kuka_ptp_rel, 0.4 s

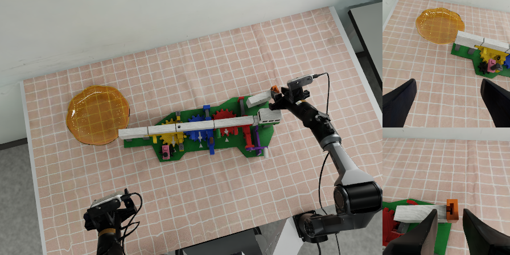R joints -6 100 -63 35 15 -41, 469 -316 149, 70 8 -71, 9 -100 -2, 33. L joints 19 50 -46 -21 47 19, 256 313 251, 71 -3 -71, 6 -99 11, 89. Camera 167 97 1180, 25 -7 -97, -27 -96 0

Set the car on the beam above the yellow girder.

R: PTP_REL {A1 8.22, A2 -7.63, A3 -7.20, A4 -22.92, A5 21.79, A6 33.13}
R: GRIP(89.4)
L: GRIP(90.0)
